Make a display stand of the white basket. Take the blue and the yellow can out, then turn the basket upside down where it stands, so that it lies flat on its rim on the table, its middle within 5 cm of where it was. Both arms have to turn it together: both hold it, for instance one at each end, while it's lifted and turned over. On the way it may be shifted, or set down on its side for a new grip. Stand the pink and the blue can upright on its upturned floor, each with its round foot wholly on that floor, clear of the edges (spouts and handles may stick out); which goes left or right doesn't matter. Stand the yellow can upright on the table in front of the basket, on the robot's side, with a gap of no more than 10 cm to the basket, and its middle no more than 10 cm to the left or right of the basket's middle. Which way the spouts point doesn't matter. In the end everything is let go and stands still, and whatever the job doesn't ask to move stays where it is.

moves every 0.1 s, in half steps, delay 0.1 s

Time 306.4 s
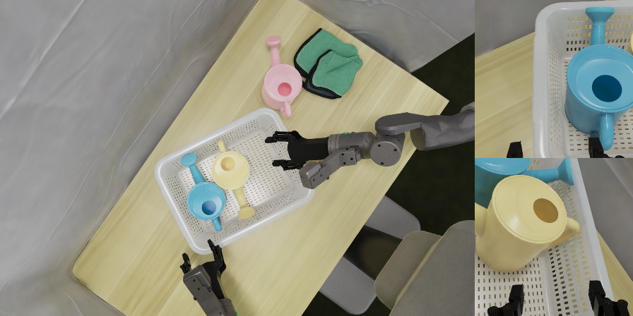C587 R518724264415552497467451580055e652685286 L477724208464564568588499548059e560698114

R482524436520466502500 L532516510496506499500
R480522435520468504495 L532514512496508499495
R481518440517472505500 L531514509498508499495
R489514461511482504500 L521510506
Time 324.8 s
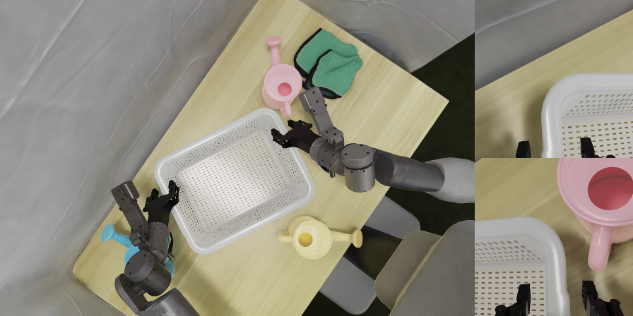C587 R527736282452578540584528546045e635705246 L453736244495578562586472543045e506676142

R489514509495500496500 L500514513e490488518
R489510507 L495512509496500501500
R494506506499500497500 L498510508
R494506506 L500508508496500499500
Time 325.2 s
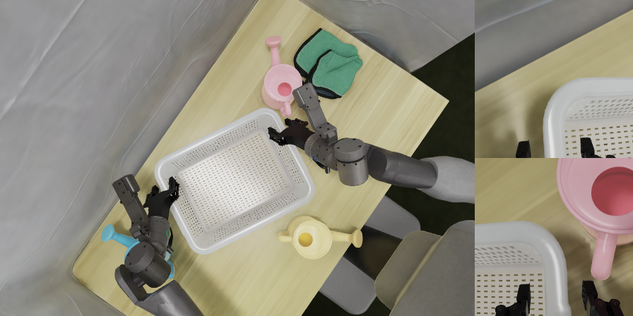C587 R525740284454580538585527545045e632705246 L453739246495580559586473544045e504675145

R492508506497502497500 L498510506
R492510506 L500510508496500501500
R494504505 L499506504
R497500501500500500460 L501500503500500500460e494490500
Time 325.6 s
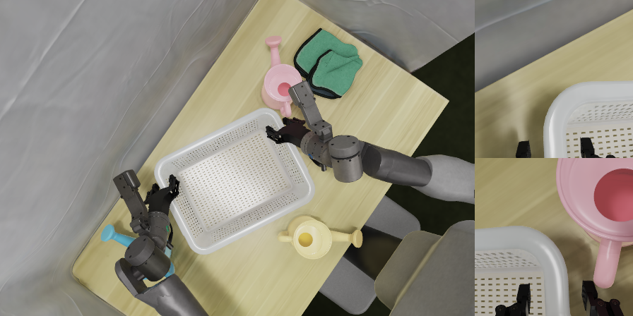C587 R524741284456582537586526544045e630705246 L453741247495582557586474545045e504675148

R497498501500500500460 L498500499500500500460e493490496
R497498501500500500468 L495502496499500502468
R496496499500498500480 L500500500500500500480
R496496499500498500480 L500498500500500500480
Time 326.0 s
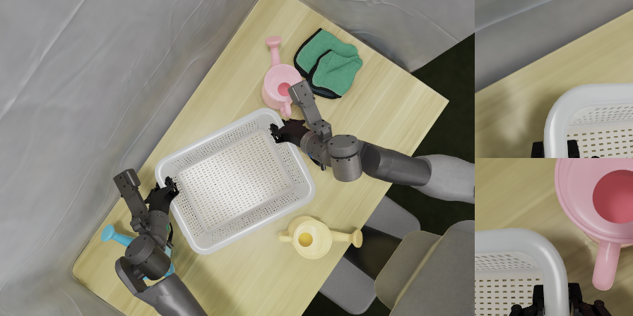C587 R524742285456582537586525544021e630705246 L453741247495582557586474545021e503674148

R498498499499500502480 L500500500500500500480
hold
hold
hold
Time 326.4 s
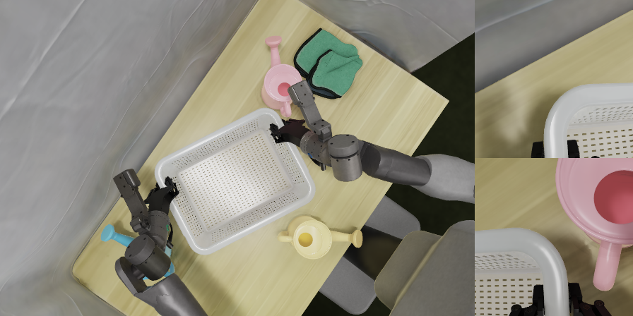C587 R524742285456582537586526545021e630705246 L452741247495582557586474545021e503674148

hold
R493486502501496503490 L500488494502496501490
R489476503503492503490 L500476487504494501490
R479462508506486506490 L501464475510488503490
R472454510512482510490 L502456467513482504490
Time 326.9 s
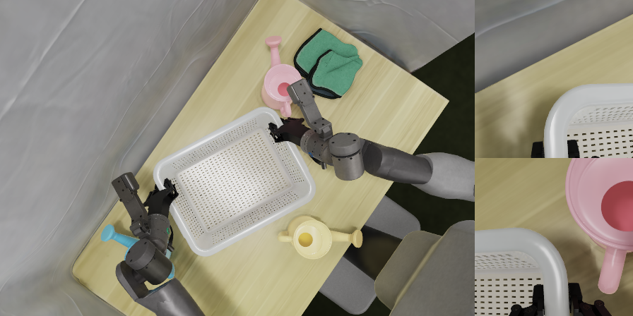C587 R523739285454581537584526547021e630705247 L452739246493581558585474546021e504674145

R464450514517476514490 L504454459520478508490
R462452515521472515490 L507454456523476513490e543518407
R462458515524474516490 L511460457522476517490e547512408
R462462513524476518490 L512462460521476519490
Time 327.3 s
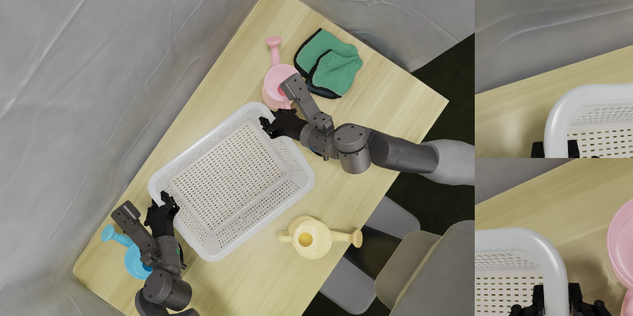C587 R515728288439570537571528565021e632704257 L452728238475570566577473557021e512679128

R465464510524478518490 L514466462521478519490
R468464509525480520490 L514468467523480522490
R471468506525482522490 L515470471522484524490
R474472504525484522490 L515472473520486525490
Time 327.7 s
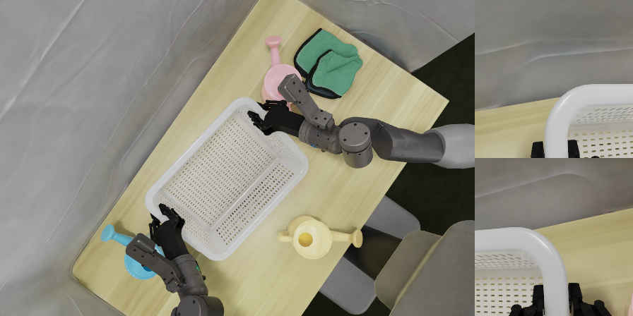C587 R507719291423552537556525579021e637701266 L453719231453553571572475565021e521680114

R479476502524488524490 L513476479521488527490
R482480503523490526490 L511480485521492527490
R489490501523492526490 L512490489521496527490
R494494500523494528490 L511492493521496527490
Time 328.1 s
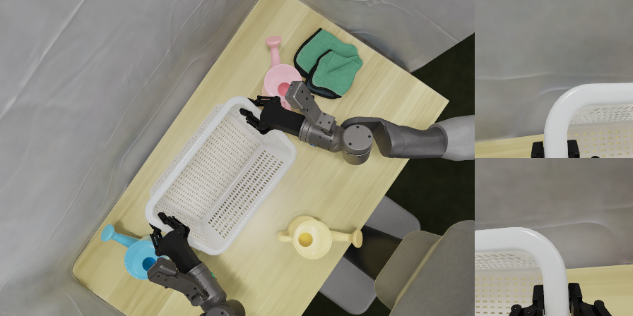C587 R502712292412528537544521588021e641698271 L453712227438528573571480568021e529681107

R498504499521496525490 L510504495519498527490
R500506500521498525490 L507506498521500527490e537538516
R503512499521500527490e494512473 L507510498521500527490e539544524
R503516497521502527490e485516468 L507514498521498527490
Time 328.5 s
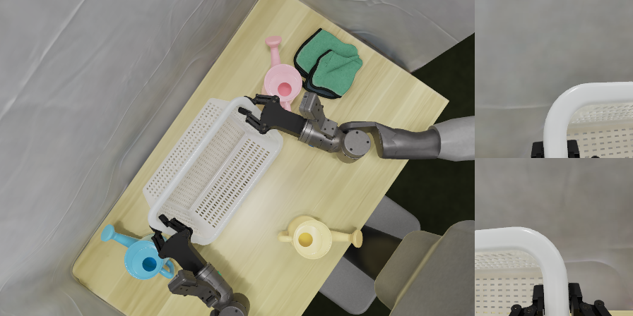C587 R501710292407502538537515592021e642698271 L454710226434502575574485566021e535686108

R506522495516502522490 L508520496516500522490
R506524495512502514490 L507524498510500516490
R501514496506500506490 L504512499504500508490
R501514498503500503490 L504512499503500505490
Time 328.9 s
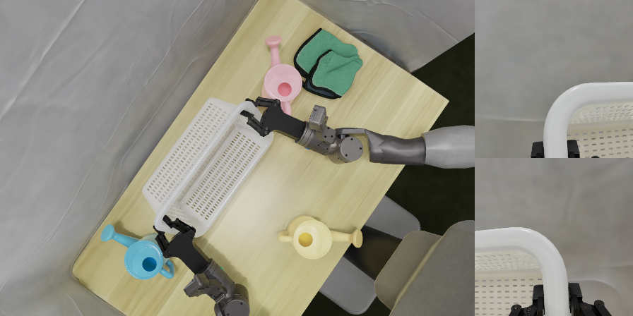C587 R502712291409484538537510593021e639700266 L455712225434484574575489565021e539692113

R501516496503500503490 L506514500
R503516497 L504516499501500503490
R501514496503500499528 L504516499500500500528
R501512496501500498528 L503516499498500499528
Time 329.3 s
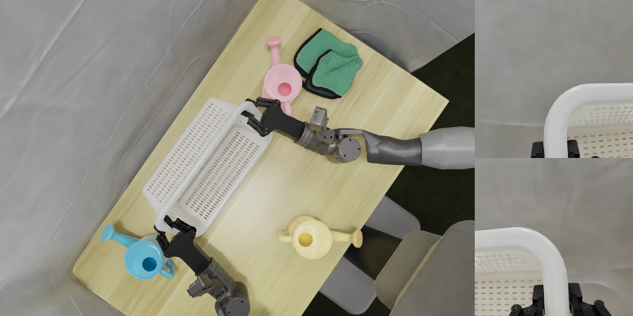C587 R502713291409480538536510593022e638701266 L456712225435480573576490565023e540693115

R501510496501500498523 L503512499496500499523
R500506500501500498506 L501504498498500499506
R500506500
R500506500
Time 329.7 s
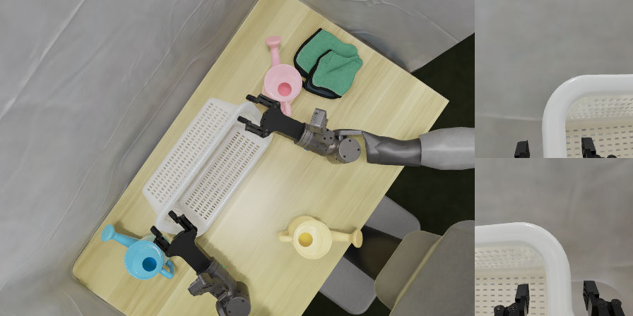C587 R502714290409480537536509593047e638701265 L456714225435481573576490565047e540693115

R502504501
R500504500496500492500 L500502500494502494500
R499504502492498485500 L497502501487502488500
R501496503490498478500 L497496501482502484500
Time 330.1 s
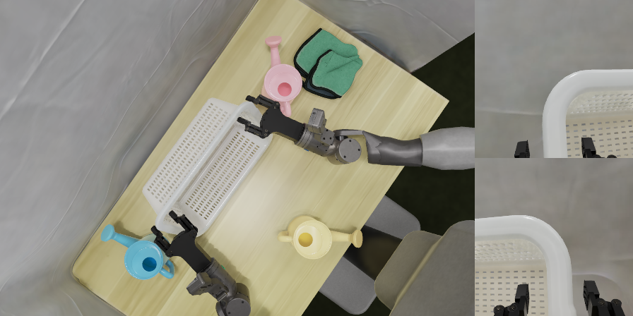C587 R502715290408486537536510593048e639700266 L456715225435486574576490565047e539692113

R501494504490496472500 L499494502479504481500
R501490503488496471500 L501492503477504480500
R501488504488498471500 L501492503475504480500
R499488504487498473500 L501492503475504480500
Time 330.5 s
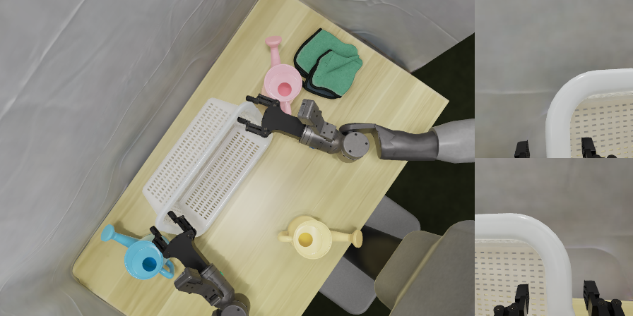C587 R502717290407510535536510593048e643698270 L456716225436509576575489565047e535686108

R496486505489496474500 L497488503477504480500
R498486508490496472500 L496486505477504480500
R498484508490498472500 L496486505476504482500e477488506
R496484507491498474500 L496486505476504482500e477494512
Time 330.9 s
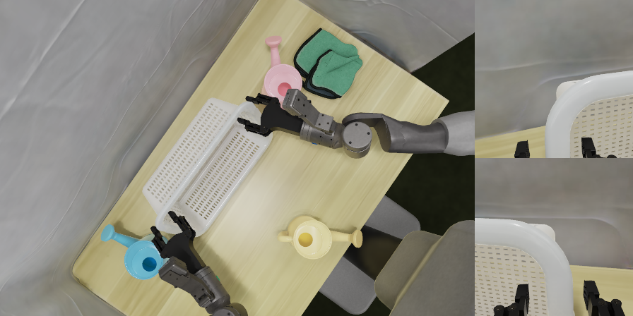C587 R502717290411534531536510593048e642697274 L456717225441534573575489565047e530680106

R494484505489498474500 L494486505476504482500
R494484505492498479500e463506497 L494484505485504489500
R492480506497498489500 L492484504490502493500
R496490505497500497460 L497494501495500496460
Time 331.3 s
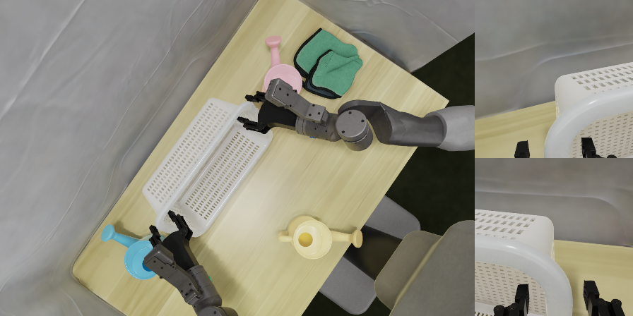C587 R502717290419552526536509593048e636697275 L456716225448551568575489565047e525679108

R497492503500502500460 L497492503500500500460
R497496501500502500465 L501498503500500500465
R499496502500500500480 L499498502500500500480
R499496502499500502480 L499498502500500500480
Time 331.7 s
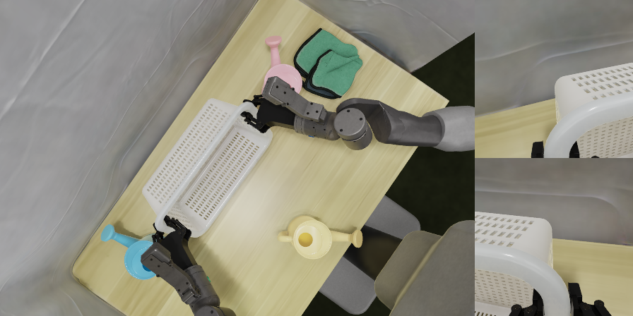C587 R502716291419553526536510593020e634697275 L455716225449553568575490565021e524679109

R499496502499500502480 L499498502500500500480
hold
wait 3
R500490500502500507505 L502490501505500504505
R501480498505500512500 L503480499510500509500
